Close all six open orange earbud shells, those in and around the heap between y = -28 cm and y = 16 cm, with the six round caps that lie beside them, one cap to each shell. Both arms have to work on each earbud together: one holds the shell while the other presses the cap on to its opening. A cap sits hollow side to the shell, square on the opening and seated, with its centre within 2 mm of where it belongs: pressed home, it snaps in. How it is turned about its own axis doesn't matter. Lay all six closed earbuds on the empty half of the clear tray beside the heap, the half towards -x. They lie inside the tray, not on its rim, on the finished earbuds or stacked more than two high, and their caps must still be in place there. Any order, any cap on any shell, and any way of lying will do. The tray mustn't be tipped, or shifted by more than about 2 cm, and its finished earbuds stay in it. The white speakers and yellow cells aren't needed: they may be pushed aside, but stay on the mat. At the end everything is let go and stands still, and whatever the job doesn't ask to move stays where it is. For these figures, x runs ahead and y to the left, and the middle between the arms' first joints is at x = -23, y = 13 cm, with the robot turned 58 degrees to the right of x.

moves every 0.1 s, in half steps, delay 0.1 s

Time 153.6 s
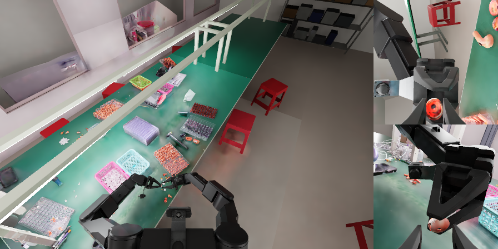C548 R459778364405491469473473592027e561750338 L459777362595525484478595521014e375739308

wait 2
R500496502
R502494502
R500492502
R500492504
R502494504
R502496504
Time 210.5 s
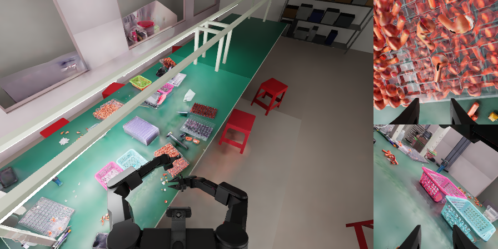C548 R470775365401493486494437577028e578744337 L468784406506594533540528413027e402726344

R558504463 L509516355507466474500
R544504462 L511504355509464472500
R521504473 L512492359511462469500
R505506482 L509494357511460469500
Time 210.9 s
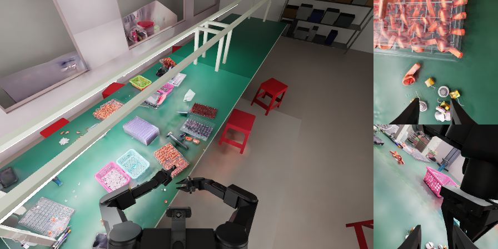C548 R484775362401494487494437577028e590741332 L466788379509590542572523435027e392743325

R493506484 L508498362509462472500
R493506484 L508502364507462472500e500560412
R493506484 L505500388505468476500e505546426
R491506484 L509504399501478482500
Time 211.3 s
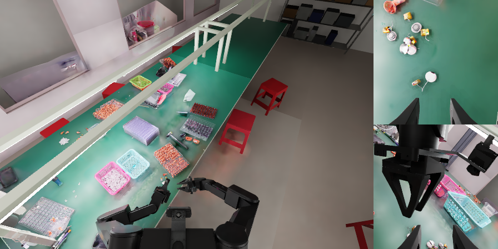C548 R485775361401493487494437577028e591741331 L464789355508585553592514464027e390757307

R493506488 L505502426501480486500
R494502494 L511506435499486486500
R496500498 L515506469501492488500
L518514489500498492500
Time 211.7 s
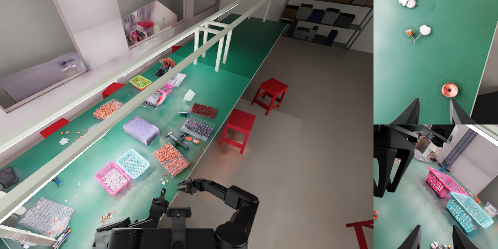C548 R485776360401493487494438578028e591741330 L463791342506583556597508477027e391762296

L512516507
L510520510
L506518508
L506512508
